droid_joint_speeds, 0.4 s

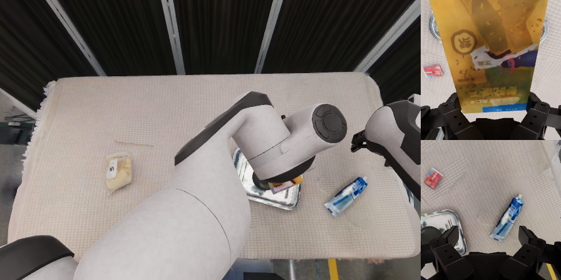R joints -22 -4 -6 -134 0 130 -46, 438 -477 220, -1 0 -100, -44 -90 0, 85. L joints -57 23 11 -106 14 133 60, 481 -203 177, 23 10 -97, -33 94 2, 80. Camera 229 -46 854, 36 2 -93, 2 -100 -1

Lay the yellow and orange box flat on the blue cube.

[0.00, 0.00, 0.00, 0.00, 0.00, 0.00, 0.00, 0.00, 0.00, -0.01, 0.00, -0.02, 0.00, 0.02, 0.00, 0.00]
